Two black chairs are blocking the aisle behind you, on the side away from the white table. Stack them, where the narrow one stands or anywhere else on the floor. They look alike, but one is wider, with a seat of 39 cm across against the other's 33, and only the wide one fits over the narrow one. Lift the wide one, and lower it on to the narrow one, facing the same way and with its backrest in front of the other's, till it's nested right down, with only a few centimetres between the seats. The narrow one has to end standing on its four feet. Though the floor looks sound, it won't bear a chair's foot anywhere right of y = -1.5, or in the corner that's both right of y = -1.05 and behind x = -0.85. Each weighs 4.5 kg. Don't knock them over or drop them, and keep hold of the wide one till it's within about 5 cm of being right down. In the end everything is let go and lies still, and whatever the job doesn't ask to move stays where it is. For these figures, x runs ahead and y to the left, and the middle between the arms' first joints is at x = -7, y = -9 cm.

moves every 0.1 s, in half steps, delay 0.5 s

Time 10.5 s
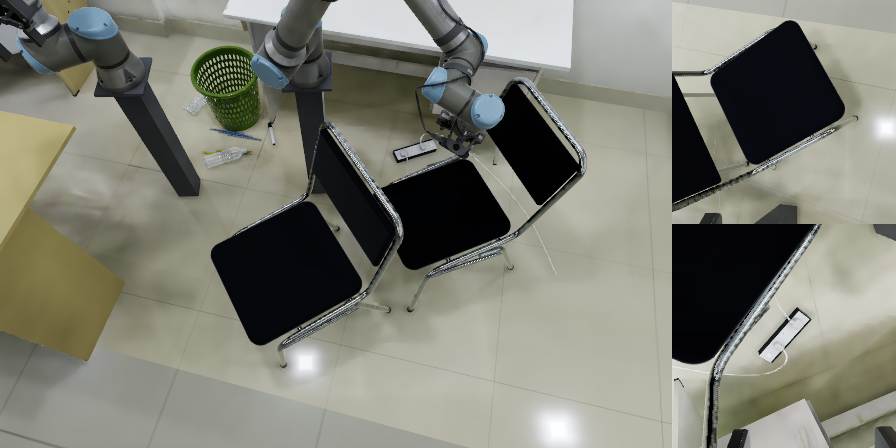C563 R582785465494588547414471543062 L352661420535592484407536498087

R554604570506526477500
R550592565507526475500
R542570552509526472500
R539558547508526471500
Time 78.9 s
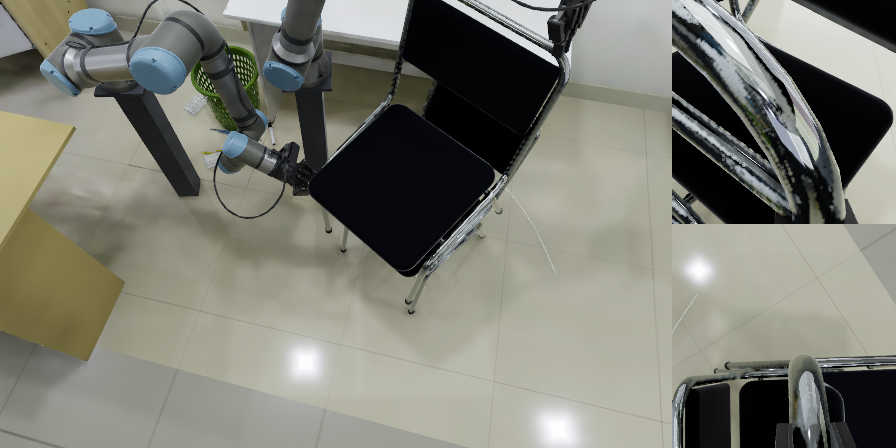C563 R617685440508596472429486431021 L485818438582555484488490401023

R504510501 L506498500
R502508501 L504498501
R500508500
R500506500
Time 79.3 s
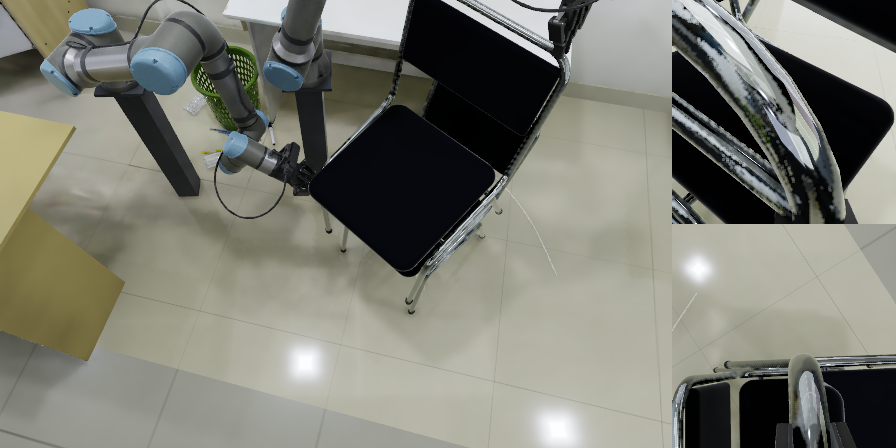C563 R617686440508596472429486431021 L485819438582555484488490401023

R500506500
R500506500 L504498499
R500506500 L504498499
R499506498 L504498499
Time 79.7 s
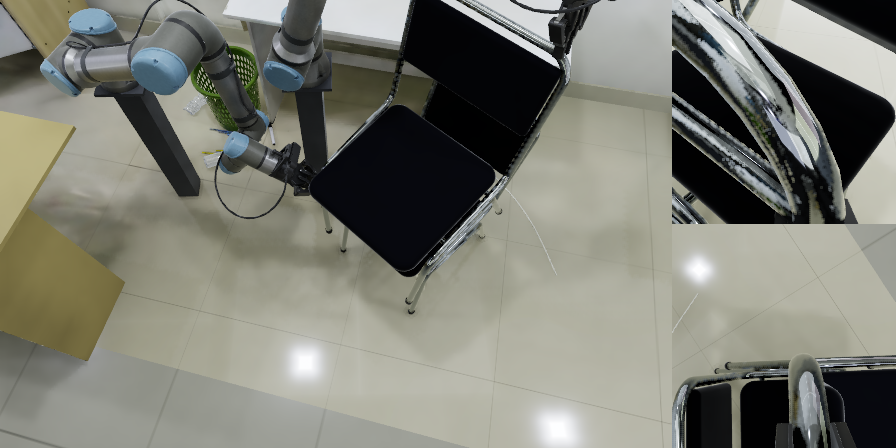C563 R618686440508596472429486431021 L486819438582555484488490401023

R499506498 L502496499
R499506498 L502496499
R499506498 L502496499
R499506498 L502496499
R499506498 L502496499
R499506498 L502496499
R500506500 L502498499
R500508500 L502498501
R502510499 L504500501
R502512499 L504502501
R504514501 L506504500
R505518503501500504490 L505506503
R507522504 L507508502498500501490
R508524506 L507510502
R510526505 L509510504
R509528508499500502490 L508514506
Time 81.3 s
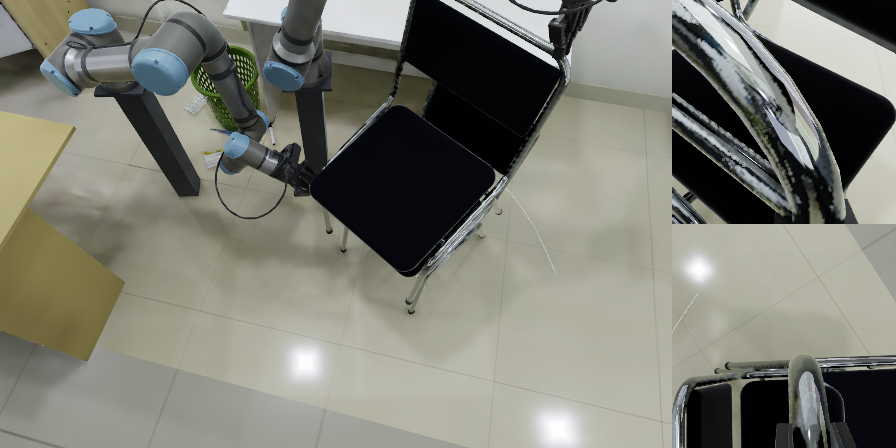C563 R618687440508596472429486431021 L486820438582555484488490401023

R509528508 L508514506
R509528508 L509514504
R510526507 L509512504498500501490
R511528509499498502490 L509512504
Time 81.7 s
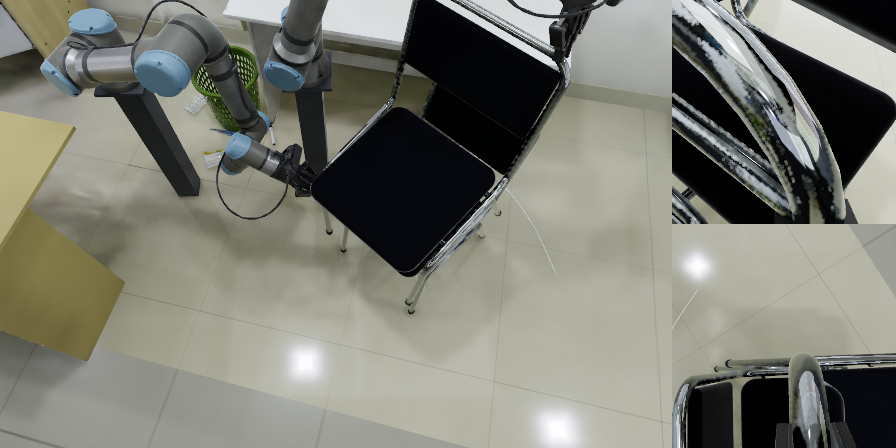C563 R619690441507596472429485431021 L486822439581556484488489401023

R509528510 L508512506
R509530508 L508516506
R509528508 L508514506
R509528508499500502490 L509512504498500501490
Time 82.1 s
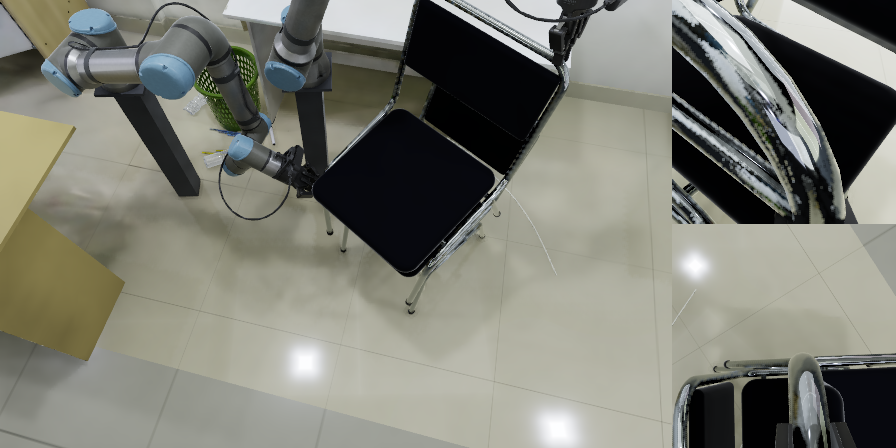C563 R621694442506596472429484431021 L487825440581556484488489401023

R509528510 L509512504
R509528510 L509512504
R509530510499500502490 L508514506
R509528510 L508512506498500501490
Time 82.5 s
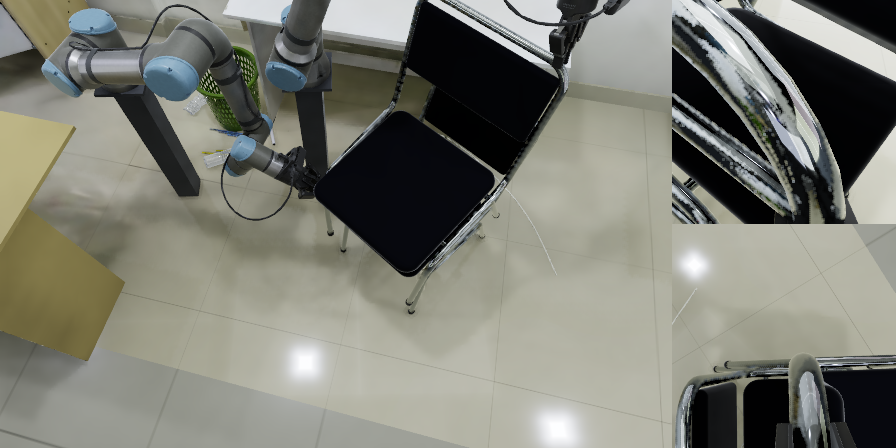C563 R623698444506596471430484430021 L488828440581557483488488401023

R509530508 L508512506
R509528508499500502490 L509512504
R509530508 L510514505
R509528510 L510514505
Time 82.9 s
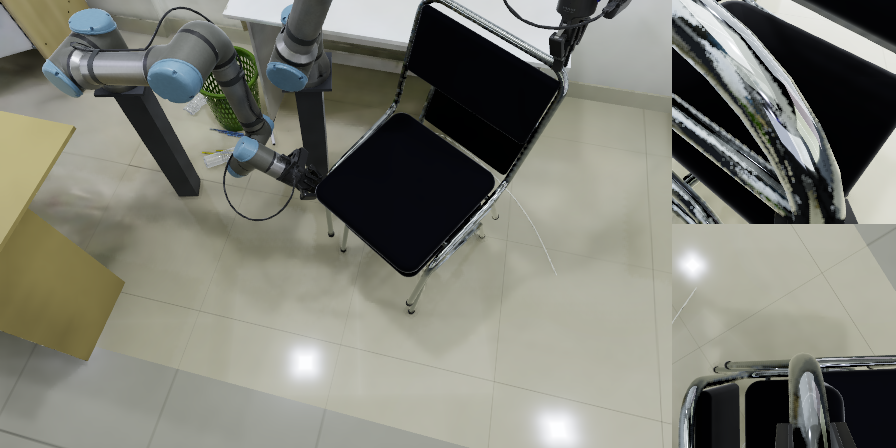C563 R624702446506595470430483431021 L489831441580558483488487401023

R509530510499500504490 L508512506498500501490
R509530510 L507512504
R509528508 L507512504
R507528508 L510514505
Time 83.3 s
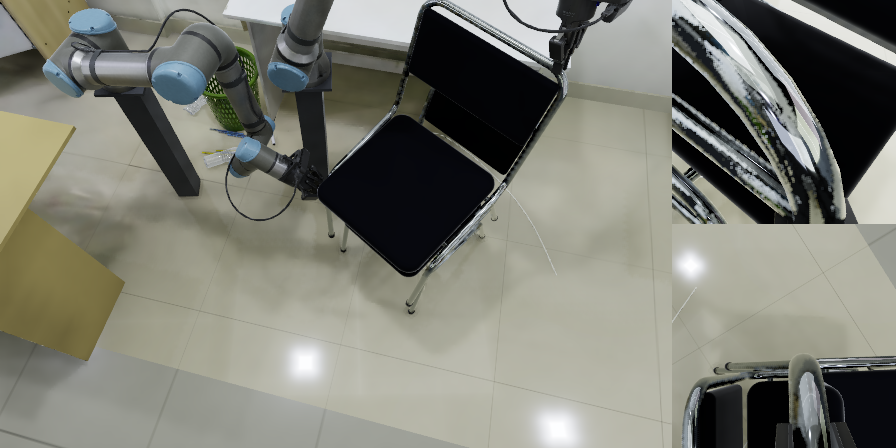C563 R626706448505595470430482431021 L490834442580558483488487402023

R507528508 L510514505498500499490
R507530510499500502490 L510514505
R509530508 L509512504
R509530510 L510512505498500501490
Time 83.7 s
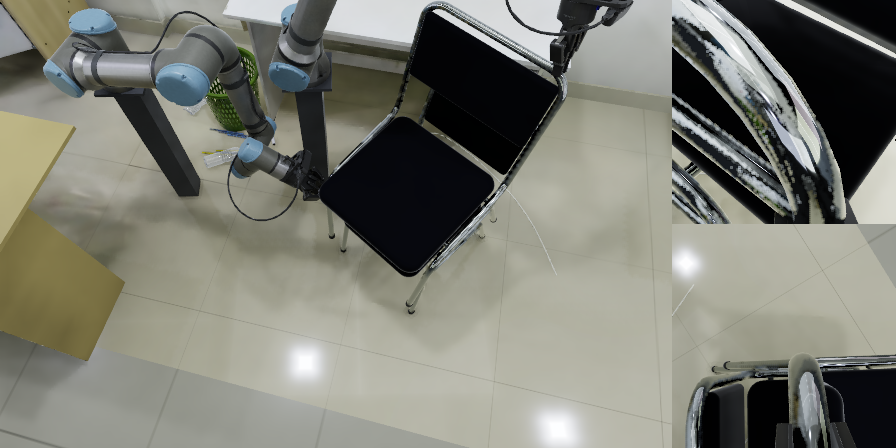C563 R628710449504595469430480431021 L491837443579558482488486402023

R509528508499500502490 L510512505
R507528510 L510514505
R507530508 L508514506
R507530508 L508514506
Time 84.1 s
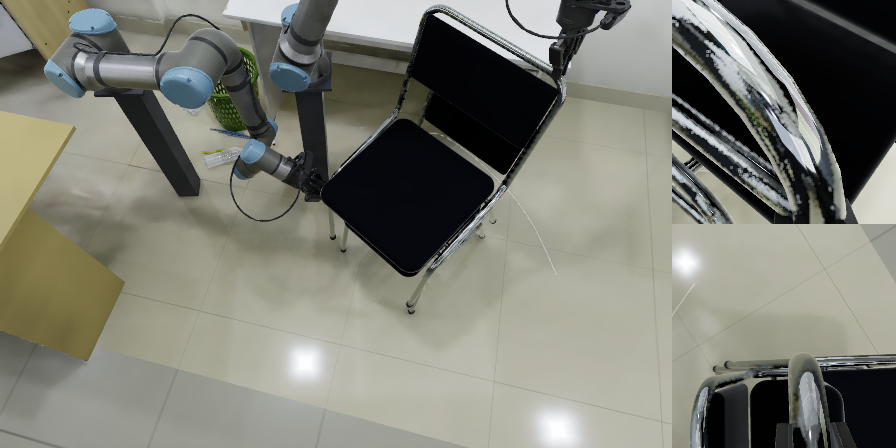C563 R629714451504595469430480431021 L492840444579559482488485402023

R509530508499500502490 L510514505
R506528507 L509514504
R504522505 L507508502498500499490
R503520503 L505506503
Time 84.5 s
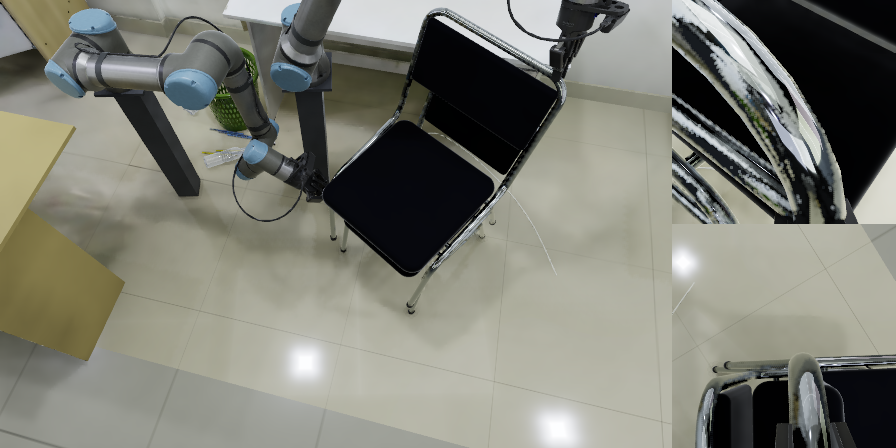C563 R631717453503595468431479431021 L493843445579559481488484402023

R504520505 L507506502
R506522505 L507508504
R504522505 L507508504
R503520503 L507506504
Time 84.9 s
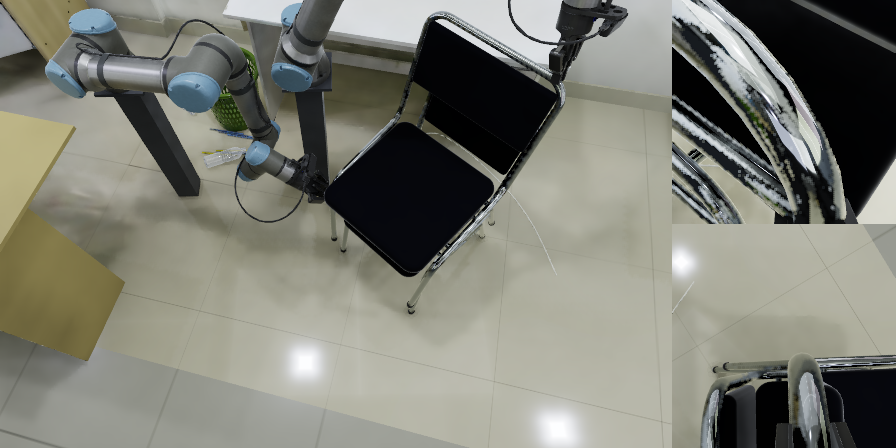C563 R632721454503595467431478431021 L494846446578559481488484402023

R501518504499500502490 L507506502
R503516503 L507504502
R501514502 L504502501
R501514502 L504500501
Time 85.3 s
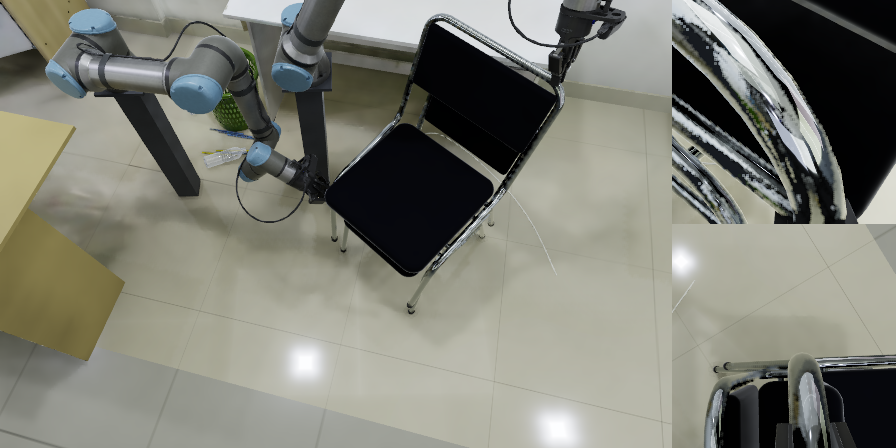C563 R633724455503595467431478431021 L494849446578559481489484402023

R500514500 L504500501
R501514502 L507502502
R501514502 L507502502498500501490
R501512502 L507500502
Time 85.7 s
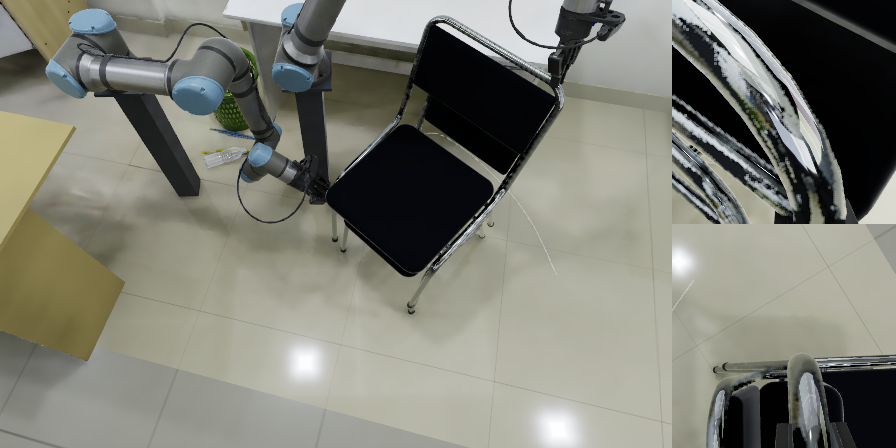C563 R634726456502594467431477431021 L494850447578559481489483402023

R500514500 L504500501
R501512502 L504500501
R501512502 L506500500
R501512502 L506500500
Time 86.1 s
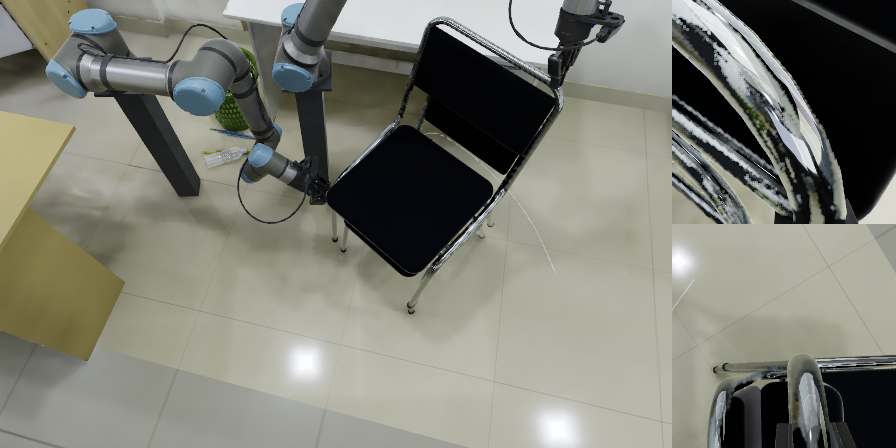C563 R634727456502594467431477431021 L495851447578559481489483402023

R500512500 L504500501
R498514501 L504500501
R498514501 L504502501
R499514502 L505502503
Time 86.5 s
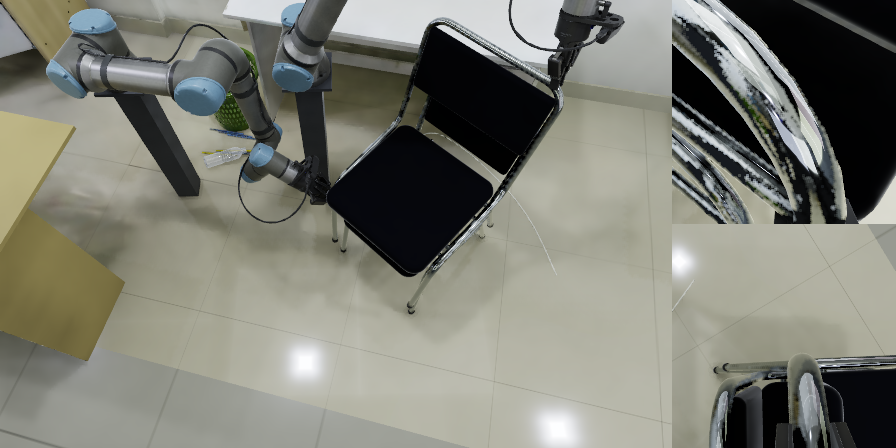C563 R635728456502594467431477431021 L495852447578560480489483402023

R501512502 L507500502
R501512502 L505500503
R498510501 L504498501
R498508499 L504498501
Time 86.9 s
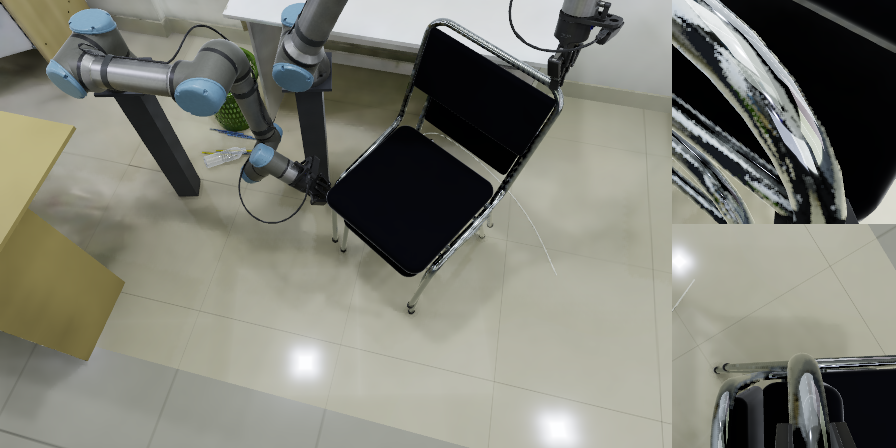C563 R635729457502594467431477431021 L495853447578560480489483402023

R498508499 L504496499
R498506499 L506496498
R498506499 L504496501
R498506499 L504496501
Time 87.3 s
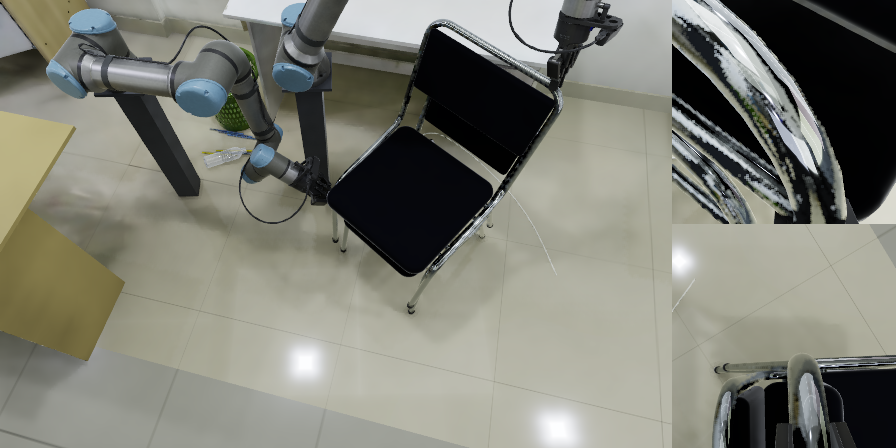C563 R635730457502594467431477431021 L495854447578560480489483402023

R498506499 L504494499
R498506499 L504494499
R498506499 L504494501
R498506499 L504494501
R498506499 L504494499
R498506499 L504494499
R498506499 L504494501
R498508499 L504496501
R498508501 L504498501
R498512501 L504500501
R500516500 L504504501
R501520502 L507508502
R502522501 L507510502
R503526503 L509514504
R502530501 L509516504
R503532503 L509520504
R502534501499502502490 L509520502
R502536501 L509522502
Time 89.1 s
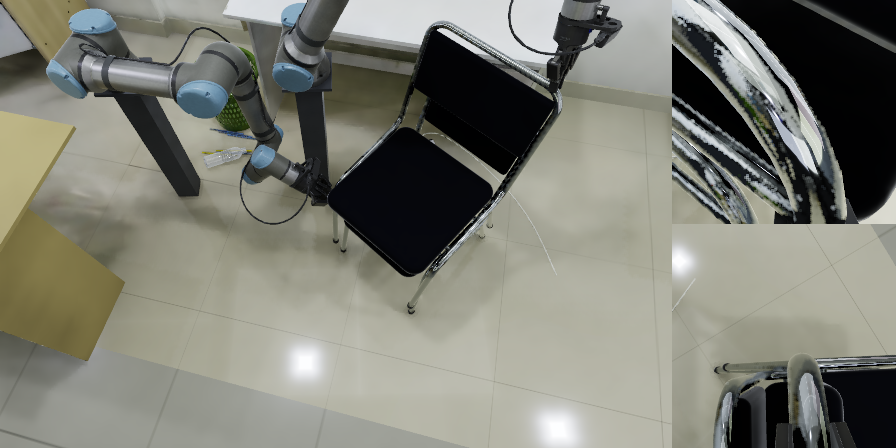C563 R635732457502594467431477431021 L496856448578560481489483402023

R502534499 L509522502
R501534502 L507522504
R501534502 L507522504
R501534504 L507522504
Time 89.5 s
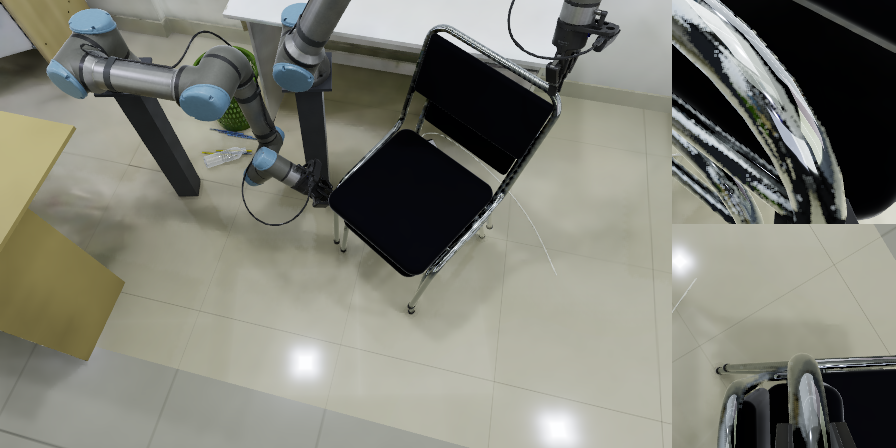C563 R636735458502594467431477432021 L496859448578560480489483402023

R501532502 L507520504
R499530502 L507518504
R499528502 L507518502
R499526502 L507514502
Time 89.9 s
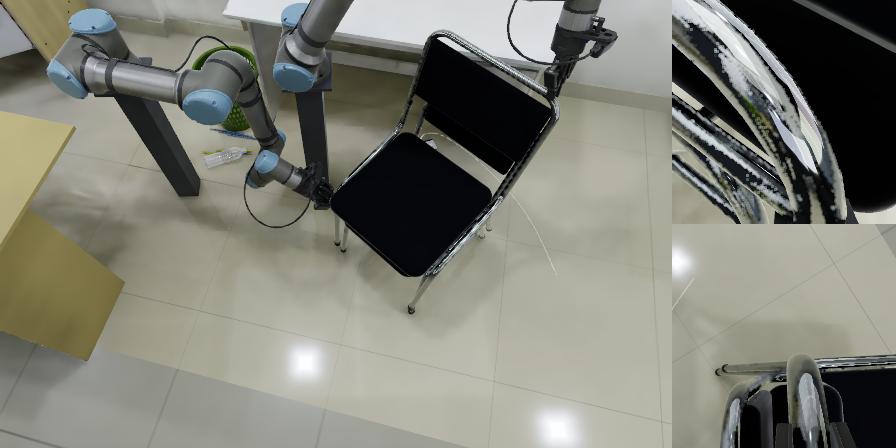C563 R637740458502594466430477432021 L497864448578560480489483402023

R499526502 L507512502
R498524501 L505510503
R498522501 L507510502
R498520501 L507508502
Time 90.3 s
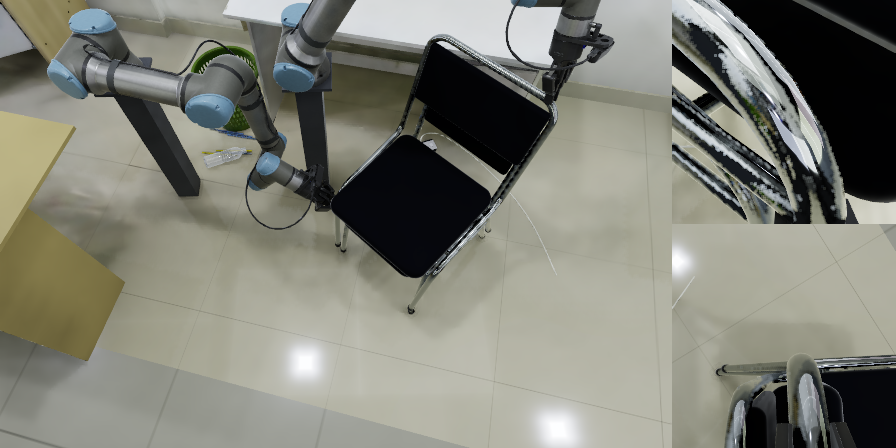C563 R638744458502594466430477432021 L498868449578560480489483402023

R499520502 L507508502
R499518502 L505506503
R498518501 L505506503
R498516501 L507504502
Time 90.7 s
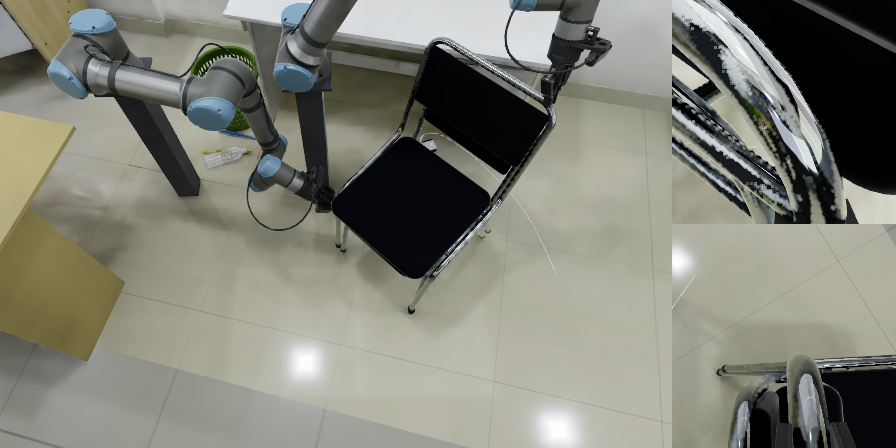C563 R638747459502594466430477432021 L498871449578560480489483402023

R498516501 L506506500
R496516501 L506504500
R496518501 L504504501
R496518501 L504504501
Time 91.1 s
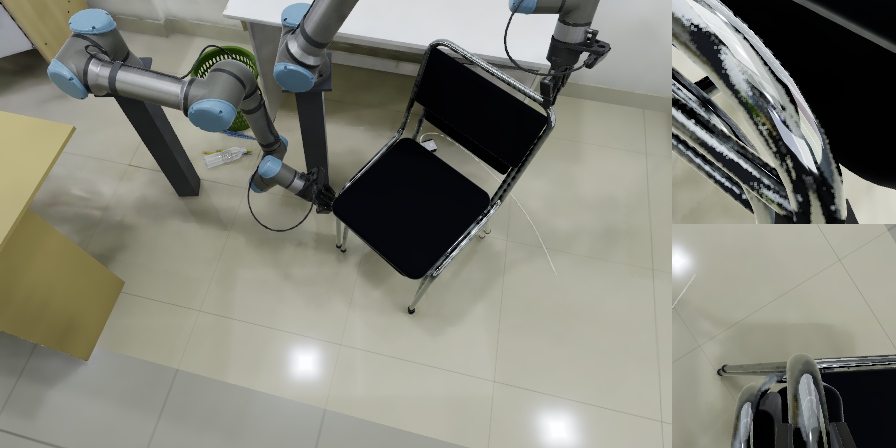C563 R638749459502594466430477432021 L498873450578560480489483402023

R498516501 L505504503
R498516501 L507504502
R498516501 L505504503
R496514501 L504502501
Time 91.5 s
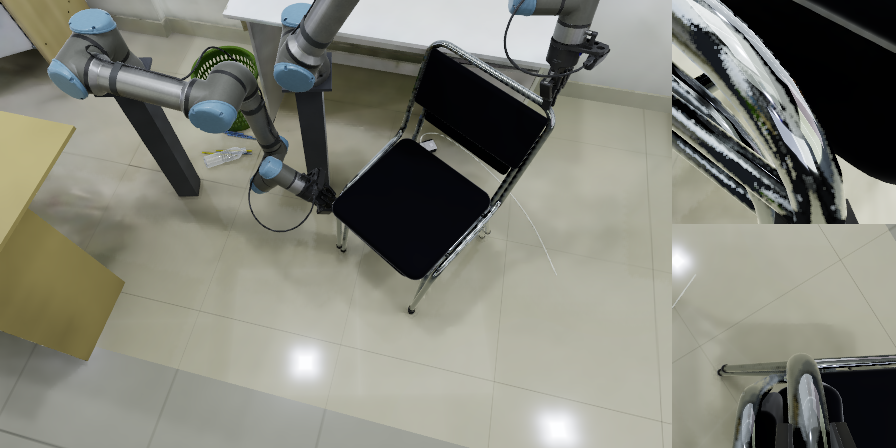C563 R639751459502594466430477432021 L499874450578560480489483402023

R496514501 L504502501
R496516501 L504502501
R496516501 L504502501
R497516503 L504502501
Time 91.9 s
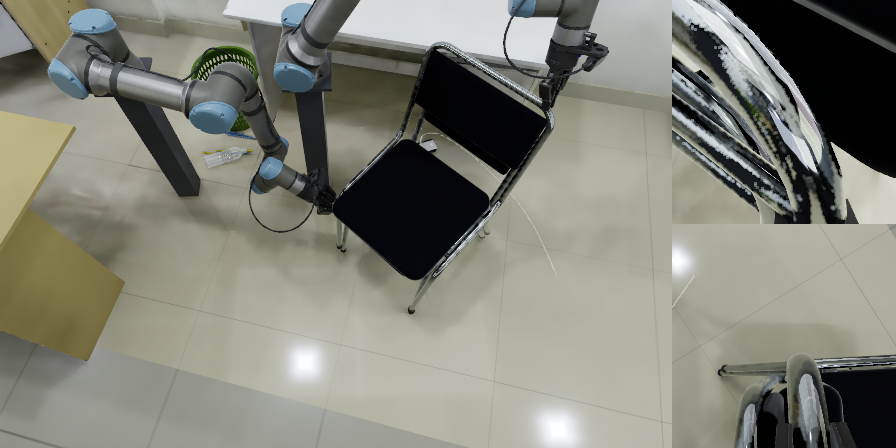C563 R639752459502594466430477432021 L499876450578560480489483402023

R497516503 L504502501
R497516503 L504502501
R496516501 L502502501
R496518501 L502504501
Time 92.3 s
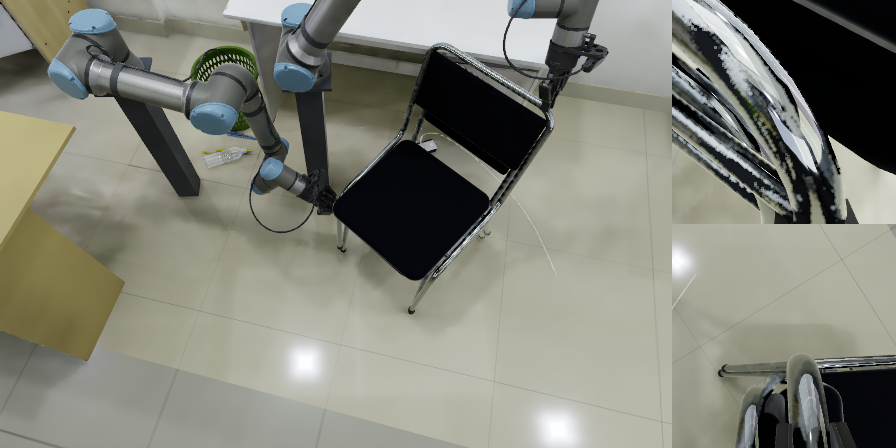C563 R639753459502594466430477432021 L499877450578560480489483402023

R496518501 L502504501
R496520501 L503506503
R500500500500500500490 L500500500
R500500500 L500500500
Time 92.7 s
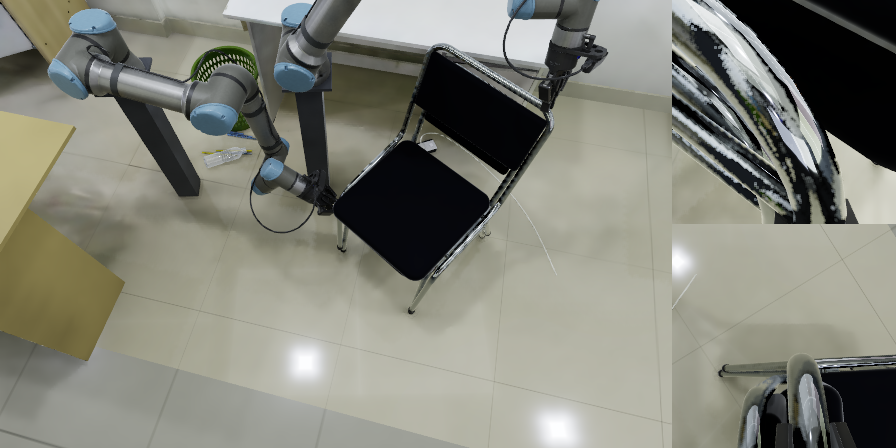C563 R639753460502594466430477432021 L499877450578560480489483402023

R498488499 L497488497
R499488498 L498478494
R499490498 L496470493
L498468492
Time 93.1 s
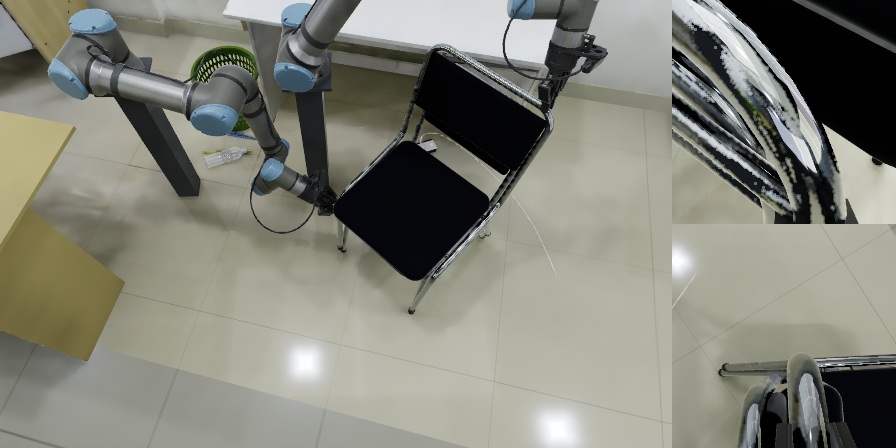C563 R639754460502594466430477432021 L500878450578559480489483402023

R501488498 L495456491
R499478496 L495448489
R496472495 L491456492
R501460496 L498438486
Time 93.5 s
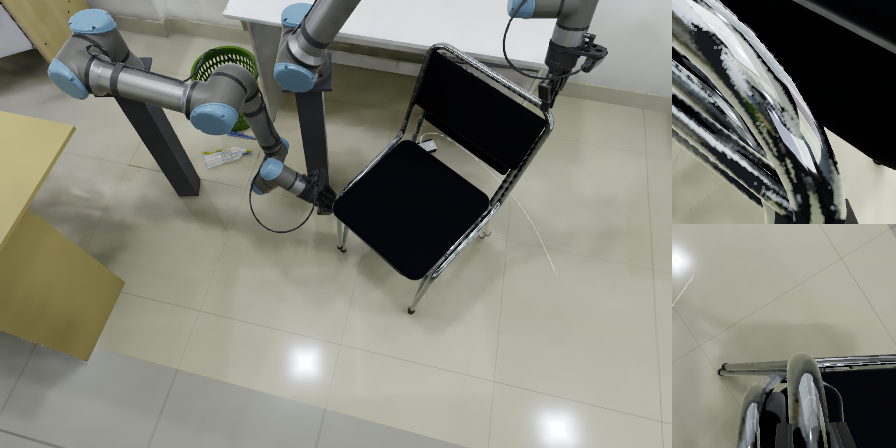C563 R639753460502594466430477432021 L499877451578560481489483402023

R499464496 L497434484
R501480498 L494440487
R495484497501500502489 L495406476
R497488497 L491390476
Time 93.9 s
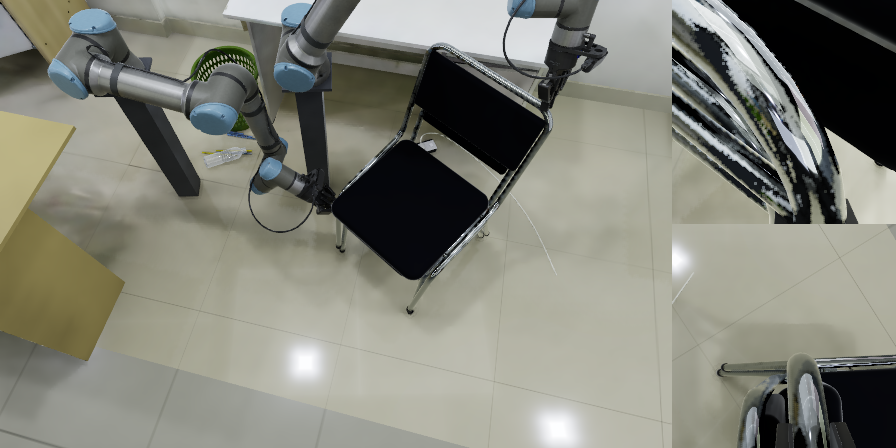C563 R638752460501594466430477432021 L498877451578560481489483402023

R498496499 L493398475
R501504502 L486392479
R499506502 L479390479
R498506501 L479388477502502508490
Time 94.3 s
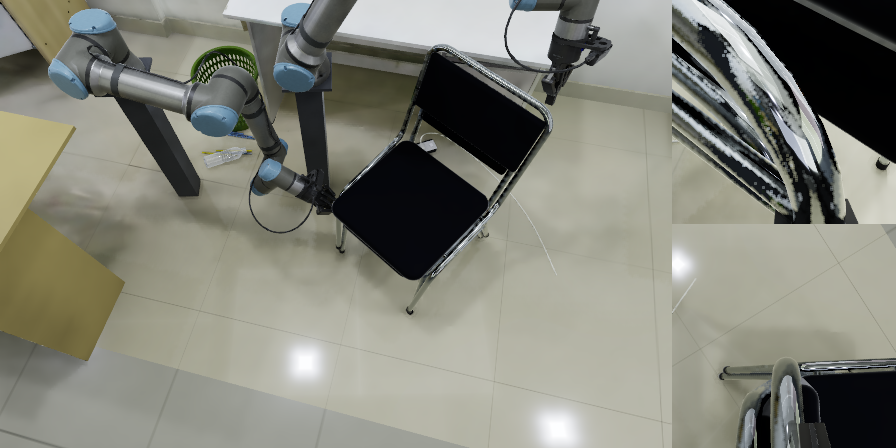C563 R638746459502594466430477433000 L498878451579559481490483402023

R498506501 L484390473500504508490
R499504502 L476386474502504514490
R501504502 L487384477500504506490
L468374476504504522490
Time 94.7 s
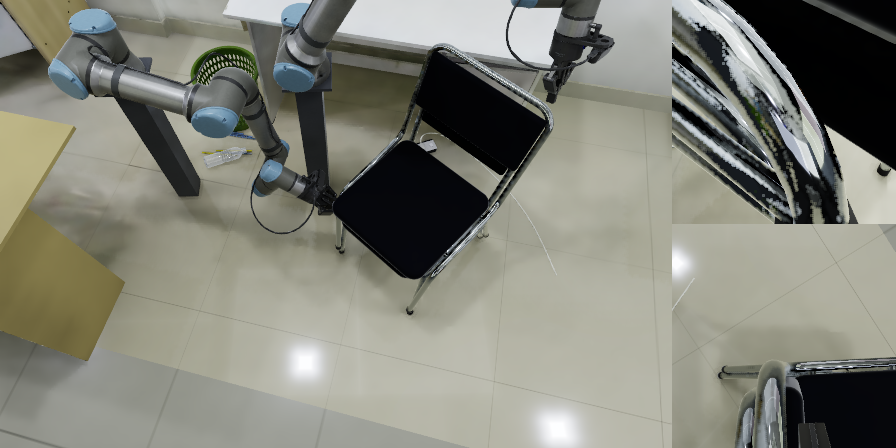C563 R638744458502594466430477433000 L500878451580557481490482402023

L464376477505504524490
L456376477507504531490
L460386476505504526490
L453394481506504527490
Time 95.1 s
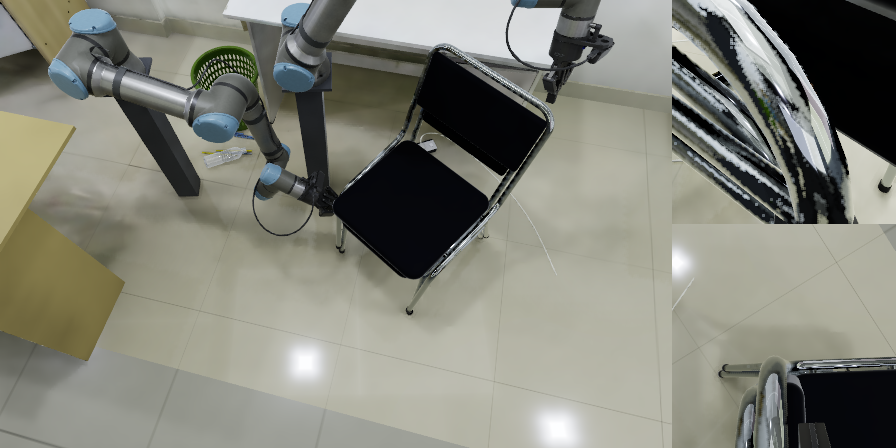C563 R638745459502594466430477433000 L502880451584551480488482402023

L463380467505504524490
L463382465505504526490
L461382466506506529490
L458384464509506537490
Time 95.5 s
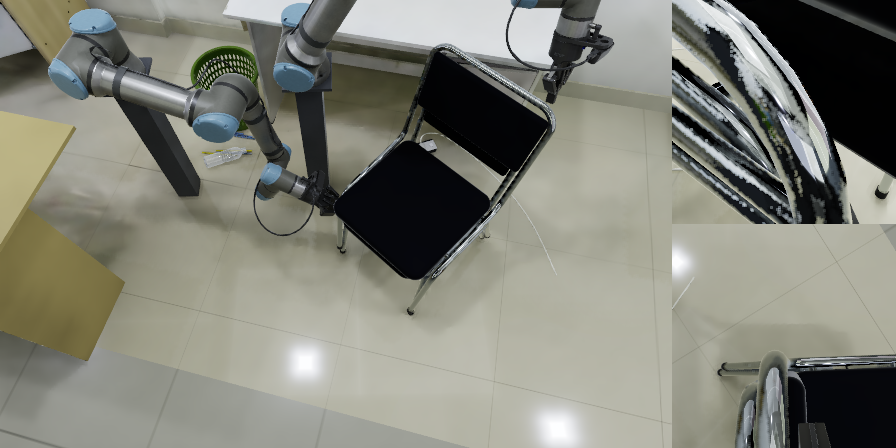C563 R638745459502594466430477432000 L502879451584550480488481402023

L474380462504506528490
L454384463508506543490
L448386465510506549490
L456394469507506540490
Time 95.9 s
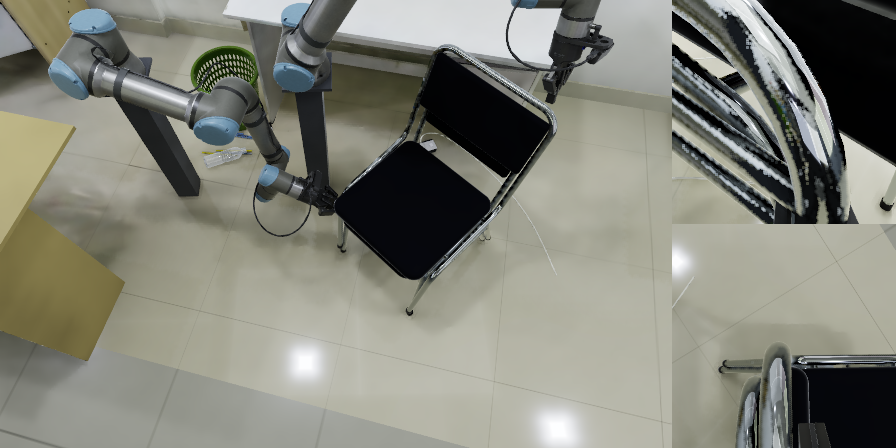C563 R638745459501594466430477432000 L501879452586547481488481402023

L453392474509506545490
L448398473510506549490
L458394469509506545490
L449394469512506557490
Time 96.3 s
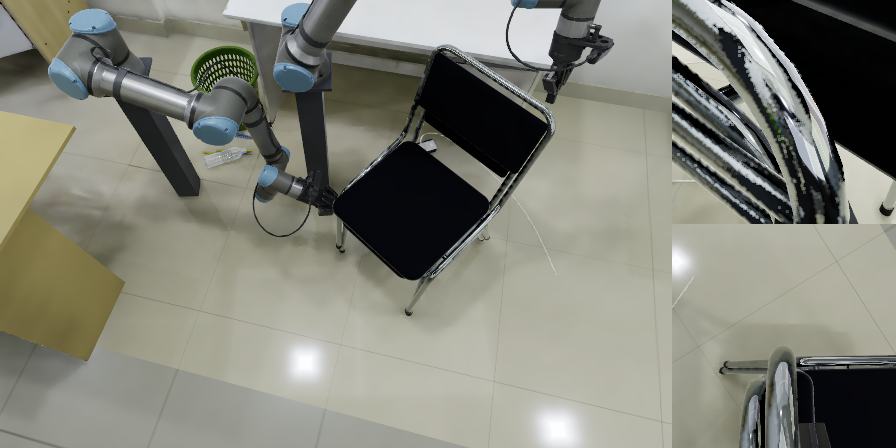C563 R638745459501594466430477432000 L502878451588543480488481403023

L447394468514506563490
L457386467511506553490
L459380458515508564490
L441396461517508572490
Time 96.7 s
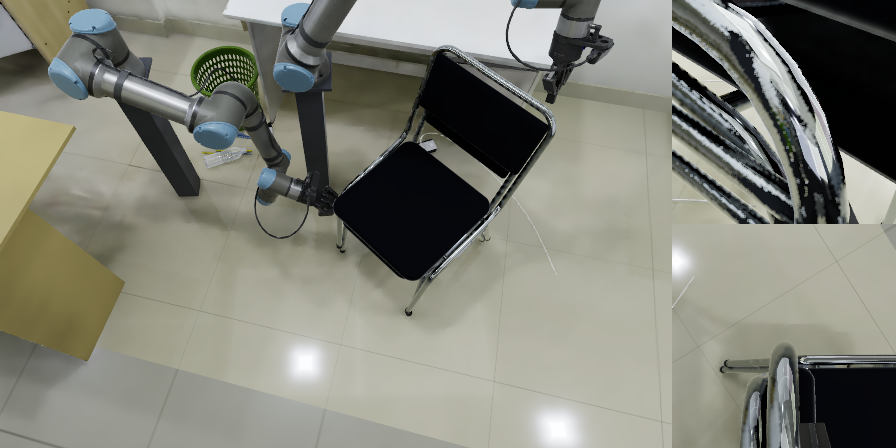C563 R638745459501594466430477432000 L503877452591536480487480403023

L441400463514508561490
L448392457516508570490
L438400460517508574490
L436402458519510580490
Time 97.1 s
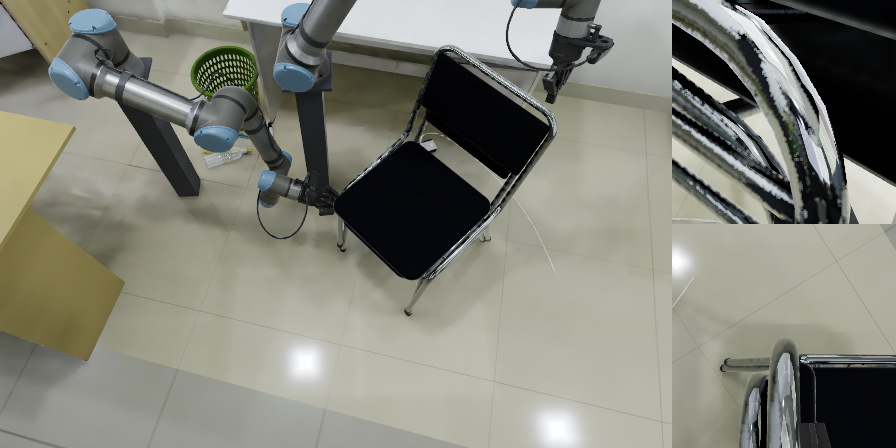C563 R638745459501594466430477432000 L503877453592533480486480403023

L436404460516510570490
L443400456520510584490
L437408456521510586490
L438410458518510576490
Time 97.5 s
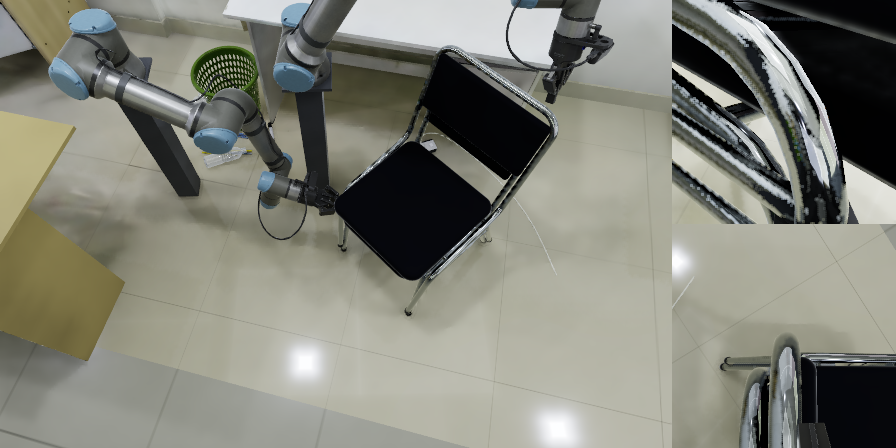C563 R638745459501594466430477432000 L504877453594529481486479403023

L444406450522512589490
L440410451523512591490
L439412449524512597490
L447400449521512588490
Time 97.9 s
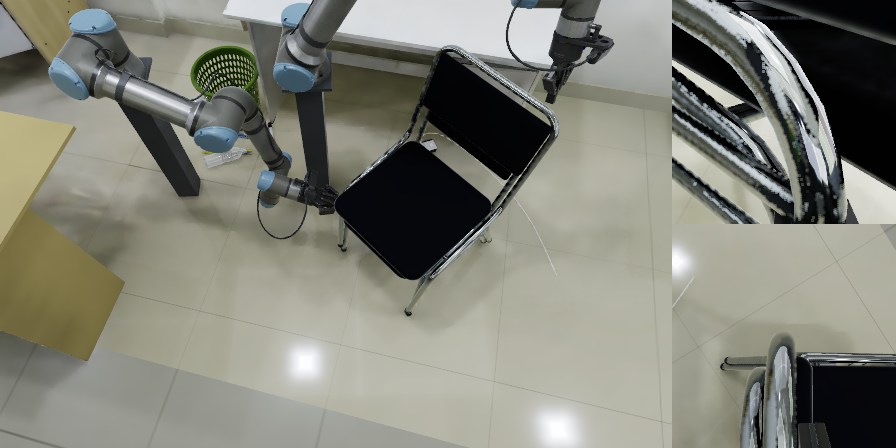C563 R638745459501594466430477432000 L503876454595526481486479403023

L445412441525514605490
L441410447523512591490
L436422446525512599490
L448408444520512582490
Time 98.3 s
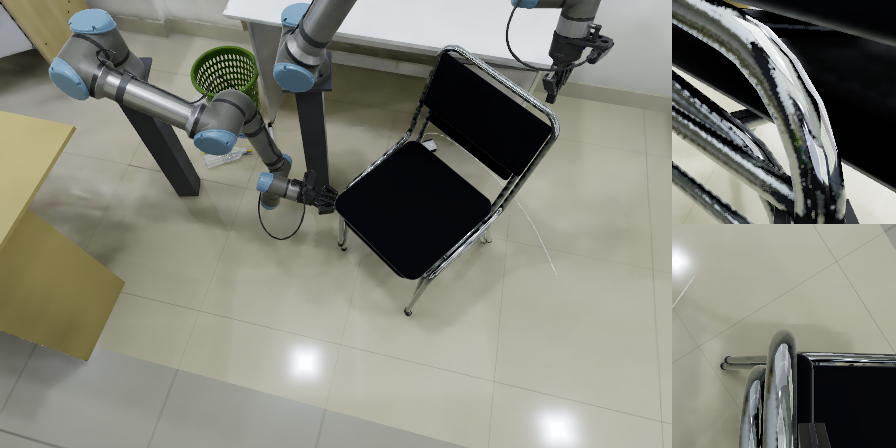C563 R638745459501594466430477432000 L503876455596520481486478403024

L449412440523514593490
L443412448519514580490
L445418439523514593490
L447406440520514584490
